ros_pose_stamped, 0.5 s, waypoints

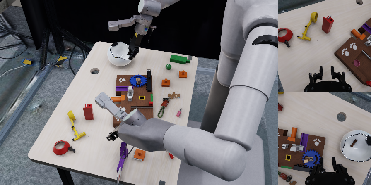R 458 -154 146, 32 13 -94, 42 -91 2, 26. L 415 244 81, 47 -37 -80, -46 -88 14, 25. Camera 167 853 984, 17 -67 -72, -97 -24 0
right_pose: {position: {x: 0.4576, y: -0.1543, z: 0.1461}, orientation: {x: -0.961, y: -0.215, z: -0.173, w: 0.029}}
right_gripper: {position: 0.0255}
left_pose: {position: {x: 0.4148, y: 0.2437, z: 0.0807}, orientation: {x: 0.926, y: -0.206, z: 0.285, w: 0.136}}
left_gripper: {position: 0.0245}

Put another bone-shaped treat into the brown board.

right_pose: {position: {x: 0.4680, y: -0.2050, z: 0.1458}, orientation: {x: -0.981, y: 0.026, z: -0.192, w: -0.006}}
right_gripper: {position: 0.0242}
left_pose: {position: {x: 0.4149, y: 0.2438, z: 0.0807}, orientation: {x: 0.926, y: -0.206, z: 0.285, w: 0.136}}
left_gripper: {position: 0.0241}
